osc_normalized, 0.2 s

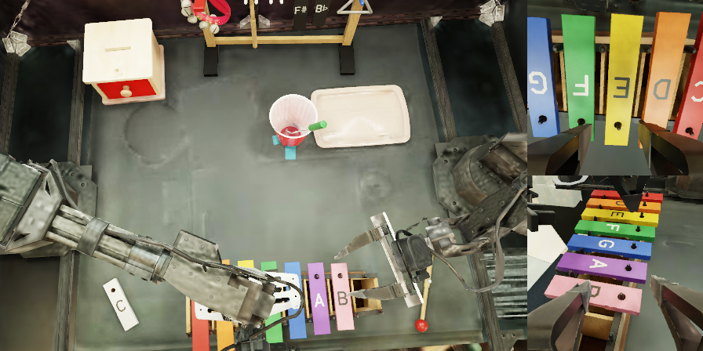R -182 -130 161, -24 91 -34, 97 26 1, 60. L -193 40 163, 5 3 -100, -7 100 3, 43. Camera -201 6 854, 28 0 -96, -6 -100 -1

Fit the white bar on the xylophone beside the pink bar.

[0.000, 0.000, 0.000, 0.000, 0.000, 0.000, -1.00, -0.025, 0.107, -0.002, 0.010, -0.044, 0.030, -0.63]
